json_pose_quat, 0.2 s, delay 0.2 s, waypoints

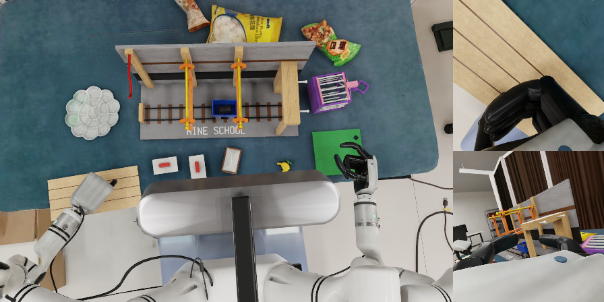R 310 -314 162, 66 70 26, 75 -61 -26, 28, tips 1 100 119, -13 126 147, -18 70 92, -34 75 80, -51 77 69. L 269 372 16, 0 0 -100, 72 -69 0, 63, tips 1 87 130, 16 142 147, 20 69 88, 37 74 78, 53 78 69. Camera 193 3 1127, 15 -1 -99, -10 -100 0
{"right": {"position": [0.310, -0.314, 0.162], "rotation": [0.409, -0.586, -0.164, -0.680], "gripper": 0.028, "thumb": [0.001, 0.100, 0.119], "index": [-0.013, 0.126, 0.147], "middle": [-0.018, 0.070, 0.092], "ring": [-0.034, 0.075, 0.080], "little": [-0.051, 0.077, 0.069]}, "left": {"position": [0.269, 0.372, 0.016], "rotation": [0.001, -0.919, -0.394, 0.000], "gripper": 0.063, "thumb": [0.001, 0.087, 0.130], "index": [0.016, 0.142, 0.147], "middle": [0.020, 0.069, 0.088], "ring": [0.037, 0.074, 0.078], "little": [0.053, 0.078, 0.069]}}

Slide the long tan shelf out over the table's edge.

{"right": {"position": [0.310, -0.314, 0.163], "rotation": [0.409, -0.585, -0.163, -0.681], "gripper": 0.034, "thumb": [0.001, 0.100, 0.118], "index": [-0.013, 0.125, 0.147]}, "left": {"position": [0.267, 0.371, 0.030], "rotation": [0.011, -0.920, -0.392, 0.006], "gripper": 0.070, "thumb": [0.001, 0.088, 0.129], "index": [0.016, 0.141, 0.147]}}
